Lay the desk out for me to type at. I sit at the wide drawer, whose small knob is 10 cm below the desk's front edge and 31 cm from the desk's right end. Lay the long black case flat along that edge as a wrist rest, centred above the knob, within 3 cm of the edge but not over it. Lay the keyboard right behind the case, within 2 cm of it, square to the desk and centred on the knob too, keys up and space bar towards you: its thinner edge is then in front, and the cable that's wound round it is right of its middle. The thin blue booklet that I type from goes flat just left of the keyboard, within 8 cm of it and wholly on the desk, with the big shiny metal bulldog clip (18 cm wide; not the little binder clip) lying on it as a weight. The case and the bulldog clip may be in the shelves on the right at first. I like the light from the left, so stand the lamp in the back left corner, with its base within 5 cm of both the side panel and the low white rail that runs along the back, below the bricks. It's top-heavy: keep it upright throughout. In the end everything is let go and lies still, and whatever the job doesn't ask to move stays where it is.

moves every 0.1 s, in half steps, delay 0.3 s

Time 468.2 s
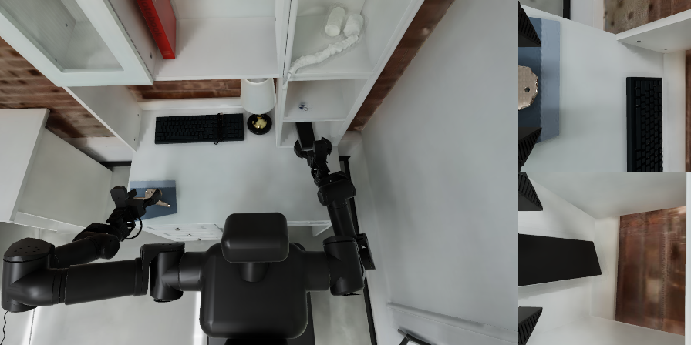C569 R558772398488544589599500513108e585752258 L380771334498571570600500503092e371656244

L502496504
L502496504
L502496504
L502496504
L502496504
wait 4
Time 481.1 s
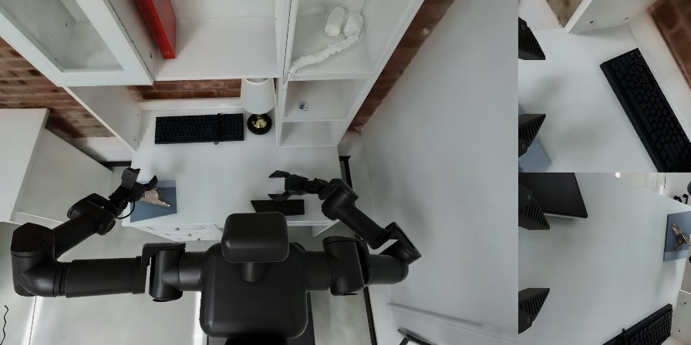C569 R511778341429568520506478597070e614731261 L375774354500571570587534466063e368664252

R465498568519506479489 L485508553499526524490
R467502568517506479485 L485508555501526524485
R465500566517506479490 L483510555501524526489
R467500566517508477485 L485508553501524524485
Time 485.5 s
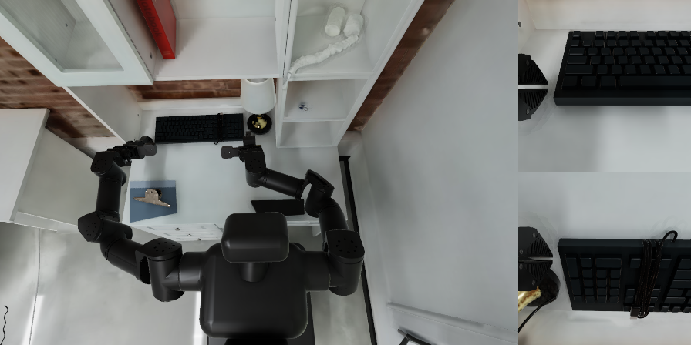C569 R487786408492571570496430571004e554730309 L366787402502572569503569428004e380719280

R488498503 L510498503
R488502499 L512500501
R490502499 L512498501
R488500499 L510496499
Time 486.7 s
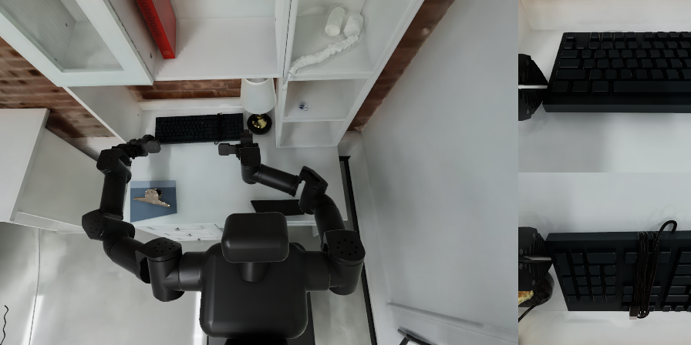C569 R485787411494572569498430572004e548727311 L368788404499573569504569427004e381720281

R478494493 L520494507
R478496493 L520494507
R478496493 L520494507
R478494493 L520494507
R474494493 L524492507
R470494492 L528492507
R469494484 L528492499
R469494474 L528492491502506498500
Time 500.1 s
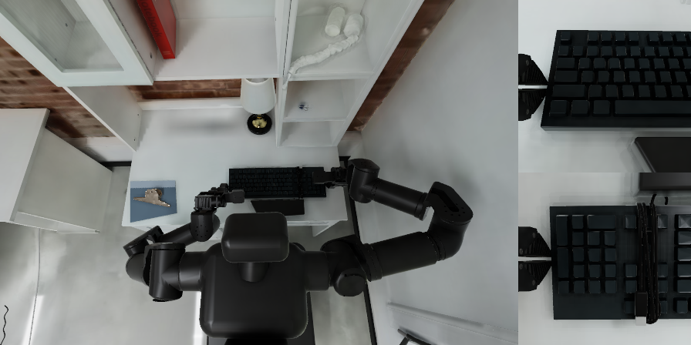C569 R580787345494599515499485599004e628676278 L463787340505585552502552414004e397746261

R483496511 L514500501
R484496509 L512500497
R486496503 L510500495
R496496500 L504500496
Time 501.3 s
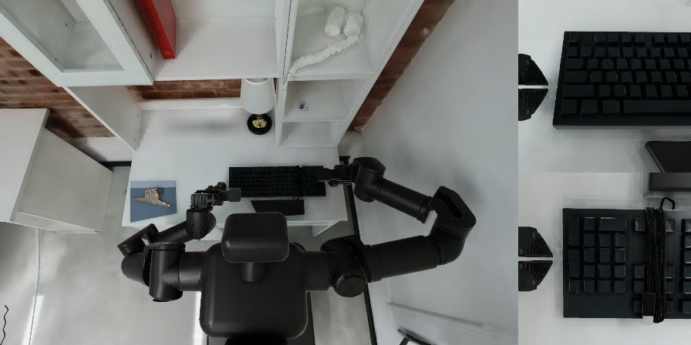C569 R583784346493599514497486599004e630679273 L460784340506586551501551414004e393743263

R497476512504502502519 L498478506504500500505
R500500500500502500508
L502504496
L502504496
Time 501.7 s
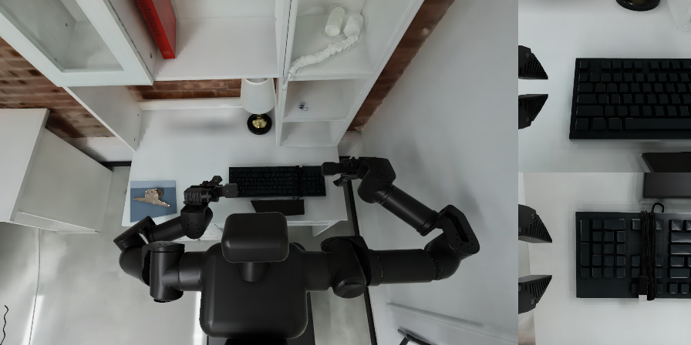C569 R585771347492599515498485599044e632688264 L458771341506585552502552414019e392740267

L500504494
L500502496
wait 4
L504500506500498496500
L509498514500496492500
L516488535503490484509
L523482551505486476509
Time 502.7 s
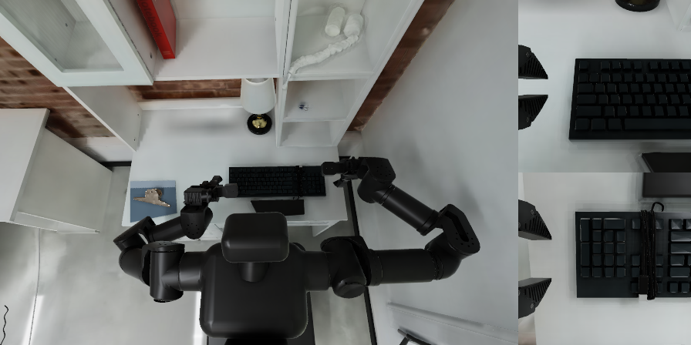C569 R585771347493599515499485599048e632687264 L458772341506585552502552414019e392740268

L527478561507482472514
L525478565507482472509
L527480563506482470513
L525480563506482470509
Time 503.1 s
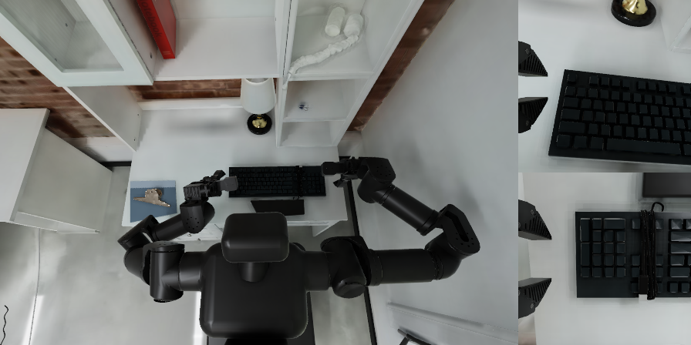C569 R585771347493599515499485599048e632687264 L463770348514583553514551415027e396743269

L525482561504482470513
L523480563507482472509
L525482563507482472513e578536494
L527484561504482470509e582532496
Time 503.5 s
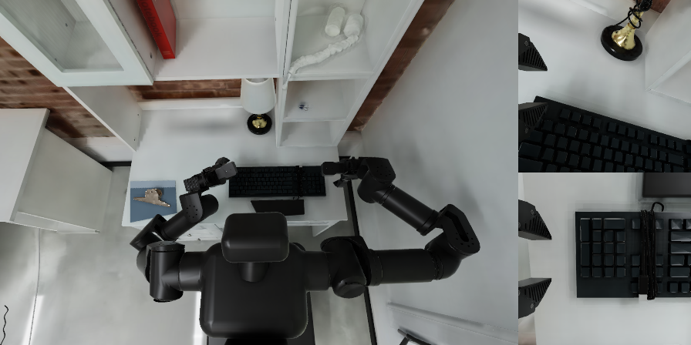C569 R585771347493599515499485599048e632687264 L469766360525577559535549421040e406749270

L525486559502480468513
L523484561504480470509
L525484561504482470513
L525484561504482470509e555506511
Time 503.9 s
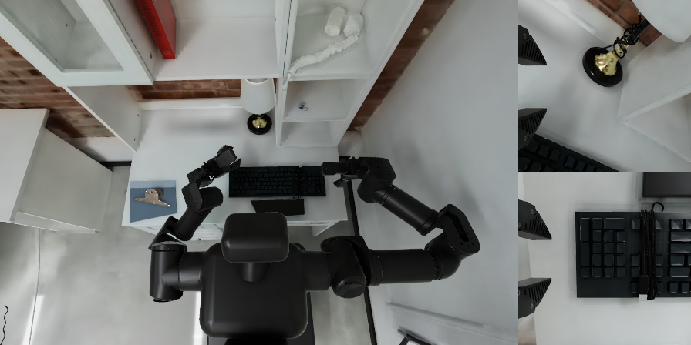C569 R585771347493599515499485599048e632687264 L476761372533568566555543428054e420755270

L523484561504482470513e547500514
L521480563505482472510
L523480563505482472513
L525480561504482470509
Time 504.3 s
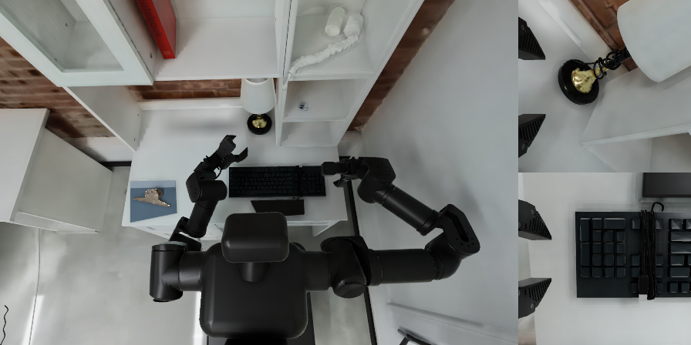C569 R585771347493599515499485599048e632687264 L482758385539558572571531437067e434757271

L523484557505484472513e509492520
L513486549505486478509
L508488540503490484507
L505492524501494490500
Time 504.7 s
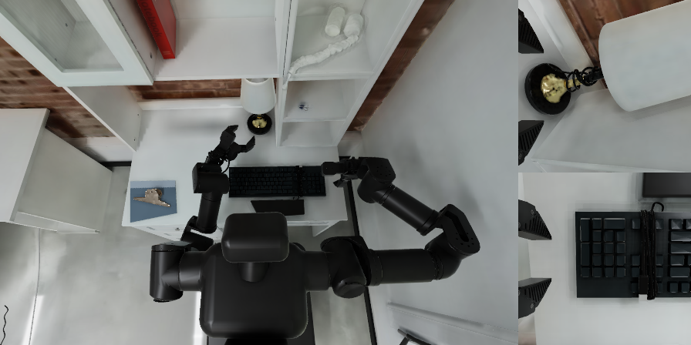C569 R585771347493599515499485599048e632687264 L488754396541546579583516447081e444757273

L503492522504494492508
L505492522504494492507e491496510
L505494520502494492505e491496512
L503494518502496494500
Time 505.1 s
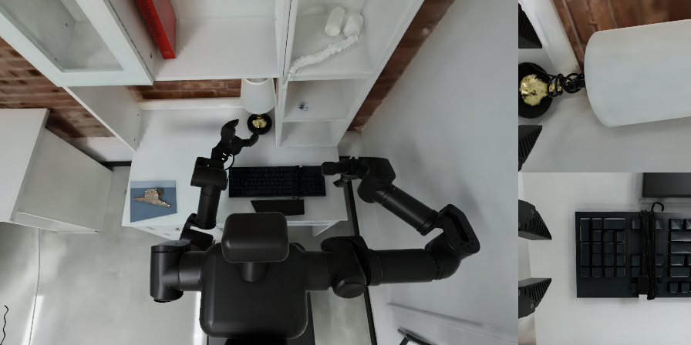C569 R585771347493599515499485599048e632687264 L491752403541540582588508453089e444756276

L505496514502496494500
L505494514502496494500
L503494512500496494500e481496513
L501494514e475494513
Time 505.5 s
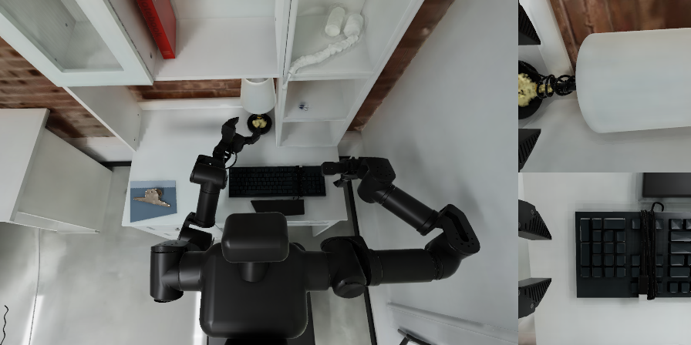C569 R585771347493599515499485599048e632687264 L492751406540537584590504456095e443755277

L499496514502498498500
L504498506
hold
Le490500503
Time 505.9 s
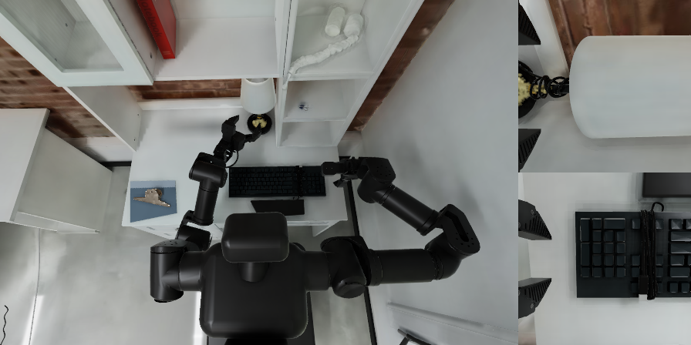C569 R585771347493599515499485599048e632687264 L493750409539535585591500458095e441755279

Le490498503
hold
L500496502
L500496502
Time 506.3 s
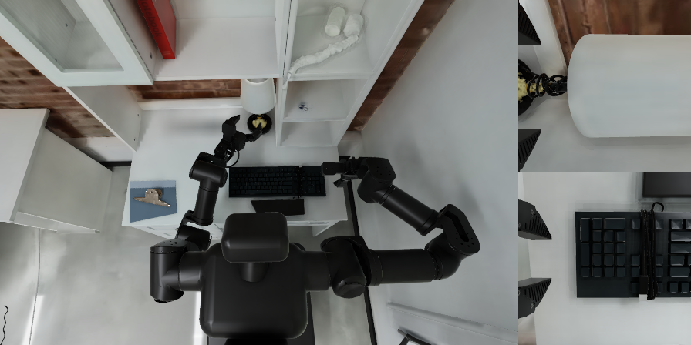C569 R585771347493599515499485599048e632687264 L493750409540535585591499458095e441755279

hold
hold
hold
hold
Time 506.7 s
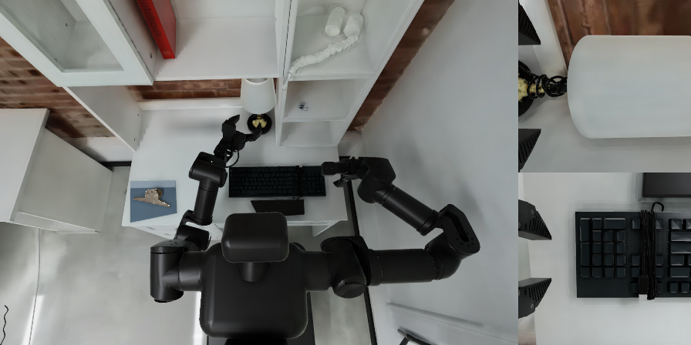C569 R585771347493599515499485599048e632687264 L493750409540535585591499458095e441755279

hold
L502504508
L505506514
L513510527
L520512539e484482537
L522516547e478476543
L515520551
L522520547
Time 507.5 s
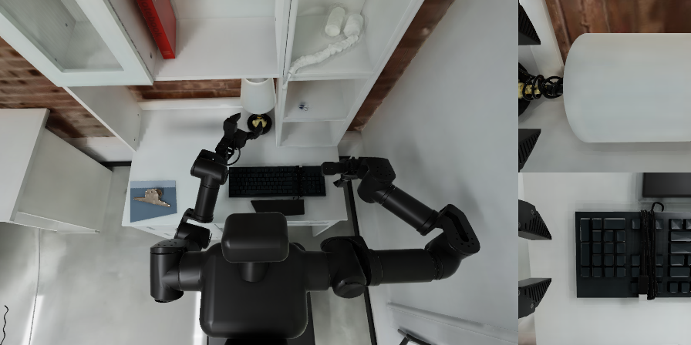C569 R585771347493599515499485599048e632687264 L495752413540534585591499458095e441753282

L524520545500500502500
L522516541e492472540
L520514537e484470539
L503510524502500502460
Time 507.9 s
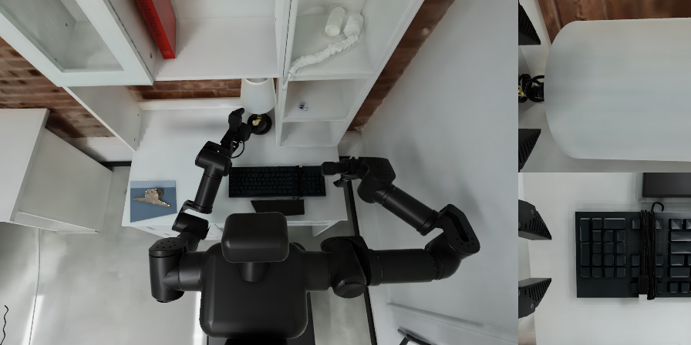C569 R585771347493599515499485599048e632687264 L499755423539534585591500458095e440749290

L504504506500500500460
L500504498500500500460
L500500498500500500460
L502500498500500500460
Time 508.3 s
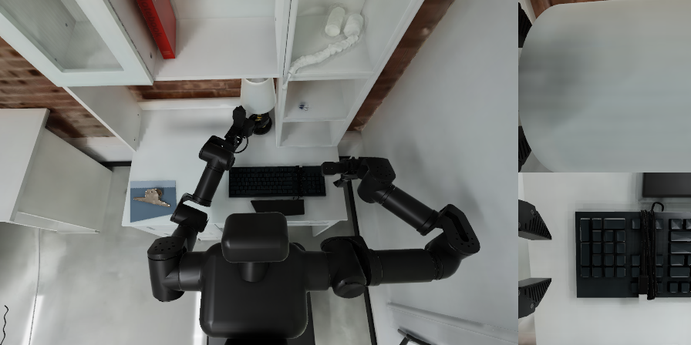C569 R585771347493599515499485599048e632687264 L502757429539534586591500458081e439744296

L502504498500500500460
L500504500500500500465
L498504500500500500474
L498504500498500500474
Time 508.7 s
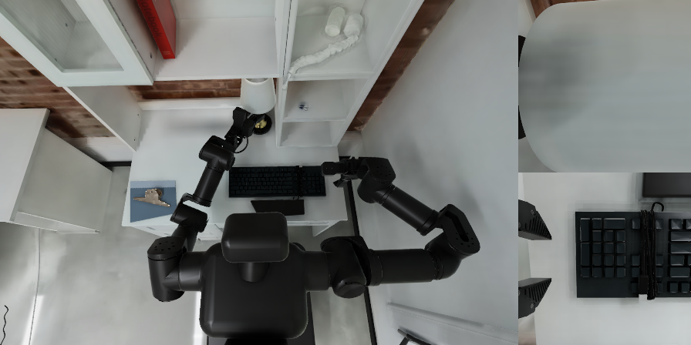C569 R585771347493599515499485599048e632687264 L502757429539534586591500458031e439744296

L498504500498500500474
L494494498
L490486497
L482464497
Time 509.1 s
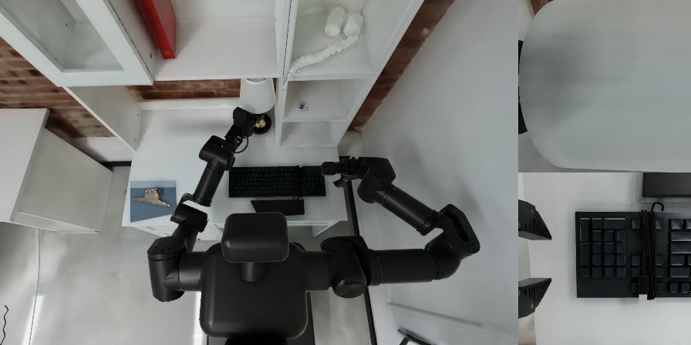C569 R585771347493599515499485599048e632687264 L502757429539534586591500458027e439744296

L474442497e457486512
L482446503e463486514
L494452508510500501490
L512470501506502498490
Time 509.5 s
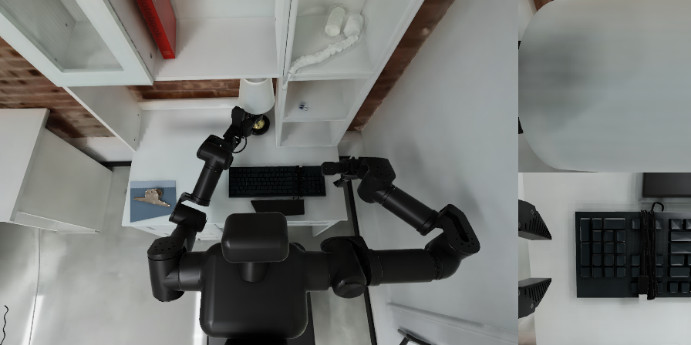C569 R585771347493599515499485599048e632687264 L500756427539537584591499458026e437744296

L506474504506500498490
L502474506506500498490
L502474506
L504474504
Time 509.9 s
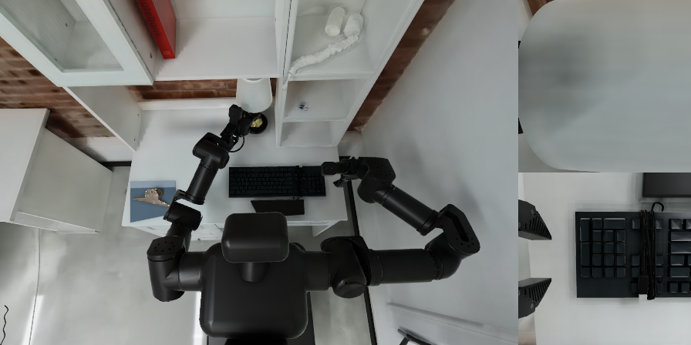C569 R585771347493599515499485599048e632687264 L498753427539537585591500458026e433743297

L502476504
L502476504
L494476504
L486474505504498498490
L464474506504494498490
L444474505506490496490e462498492
L428476506506488496490e453498490
L428478506506490500490
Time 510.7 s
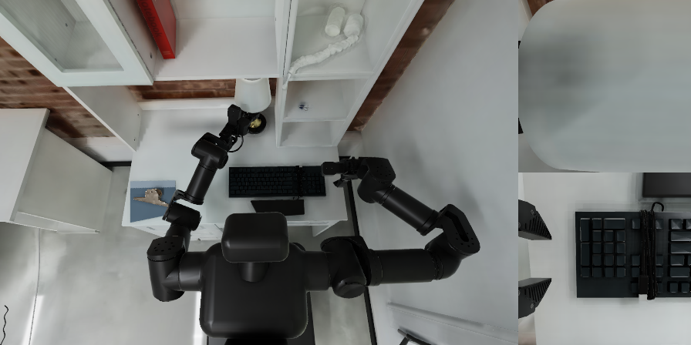C569 R585771347493599515499485599048e632687264 L496753427538537585591501459026e431743297

L438474503506490498490
L430474506506488498490
L428476504504490498490
L428476504504490498490
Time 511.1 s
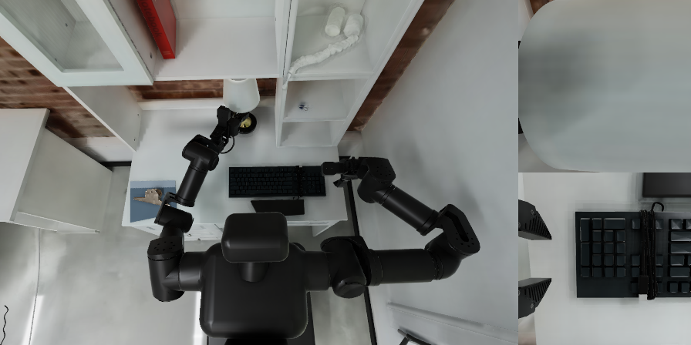C569 R585771347493599515499485599048e632687264 L482753427532536588594501466026e424743295

L426474506506488498490
L428476506506488498490
L426476506506488498490
L426474506506488498490
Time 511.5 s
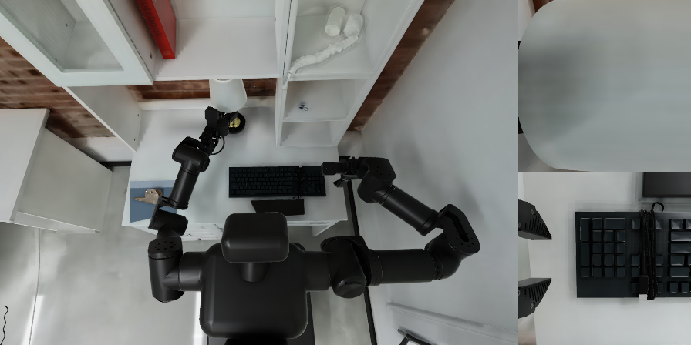C569 R585771347493599515499485599048e632687264 L468753427525537590596501473026e419744291

L426474506506490498490
L426474504506490498490
L426474504506488498490
L426472506506488498490
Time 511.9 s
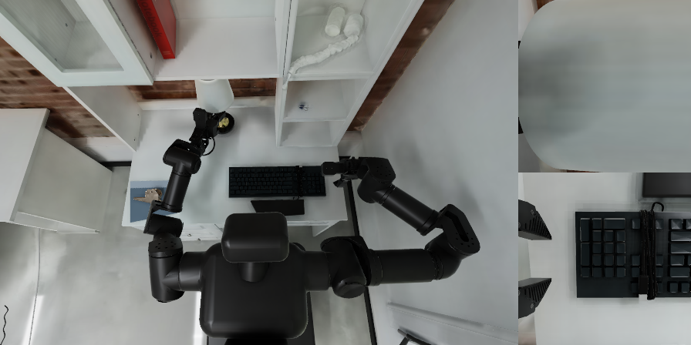C569 R585771347493599515499485599048e632687264 L454753427518537591598501480026e415744288

L426474506506488498490
L424474506506488498490
L424478504506488498490
L422478504506488500490
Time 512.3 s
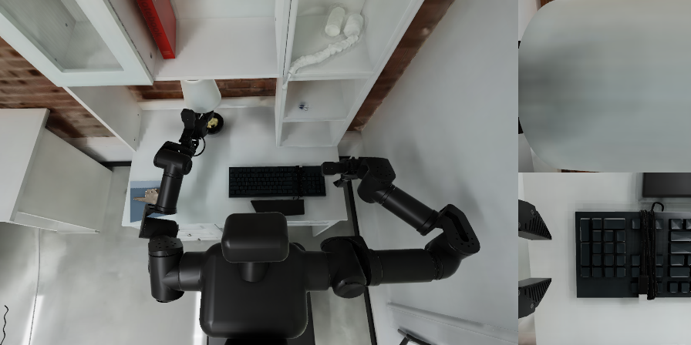C569 R585771347493599515499485599048e632687264 L440753427511536592599501488026e411744286

L422478506504488500490
L422478506504488500490
L422476504506488500490
L422476504506490498490
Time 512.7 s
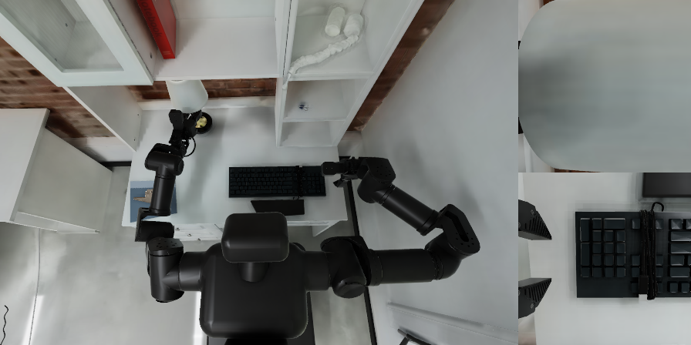C569 R585771347493599515499485599048e632687264 L425753427504536593600501495026e407743284

L422478504506490498490e496498498
L420478504506488500490e498500500
L424478504504488500490
L424480504504488500490
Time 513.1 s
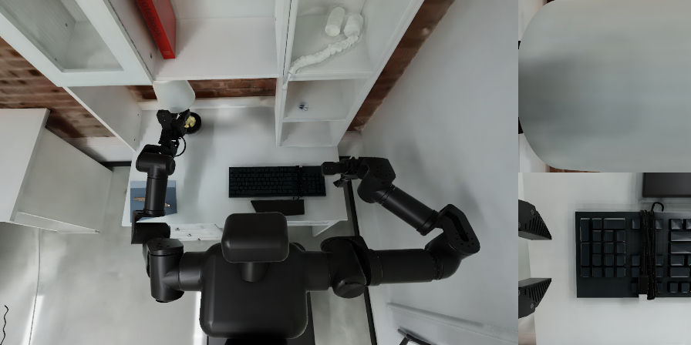C569 R585771347493599515499485599048e632687264 L411752427498536593600501502026e404742283

L420474504506488500490
L420470506508488500490
L420468506506488500490
L420470506506488500490
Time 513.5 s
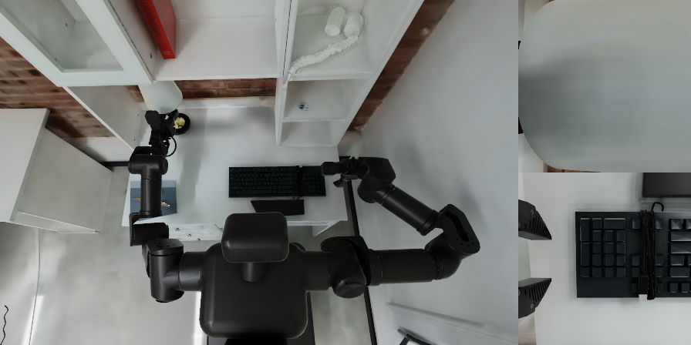C569 R585771347493599515499485599048e632687264 L397754427491537592600500510026e403742282

L426472506506488500490
L434476505506490502490
L458476506506494502490
L466480506506496500490
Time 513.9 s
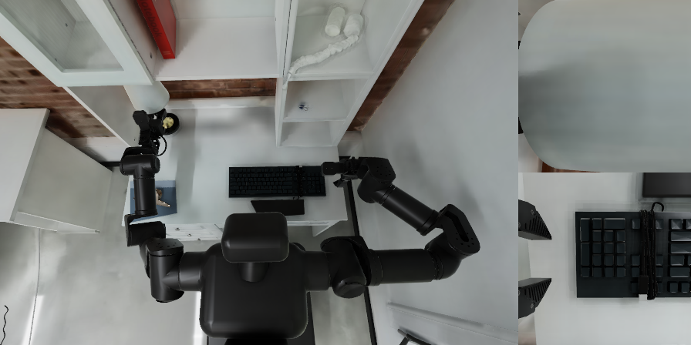C569 R585771347493599515499485599048e632687264 L383754427484537592599500517026e401740283

L468484508508496500490
L464486506506494502490
L478486505506496502490
L488486507506498502490
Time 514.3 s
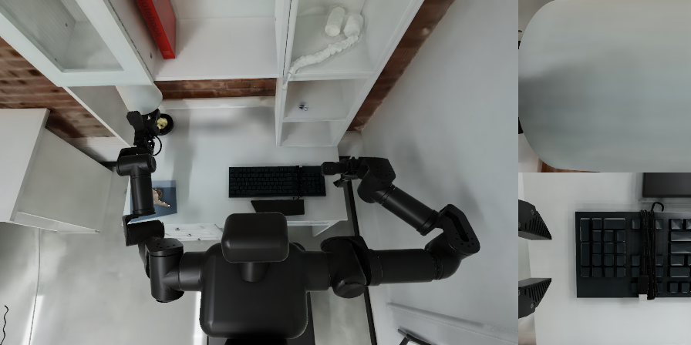C569 R585771347493599515499485599048e632687264 L375756427481537591598500521026e400739283

L494492504
L498494504
L498498502
L498504502
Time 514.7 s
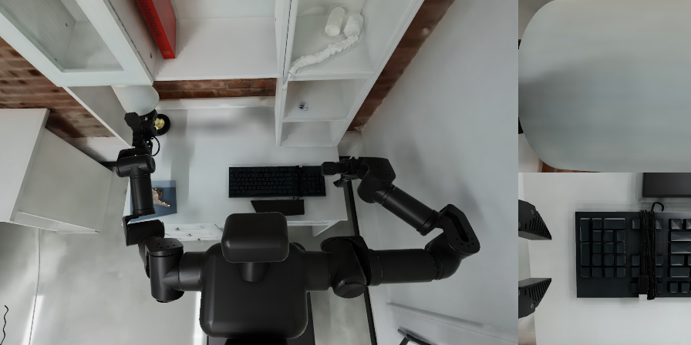C569 R585771347493599515499485599048e632687264 L372757427478536591597501523026e400739283

L498508502
L500508500
L500508500
L502506498
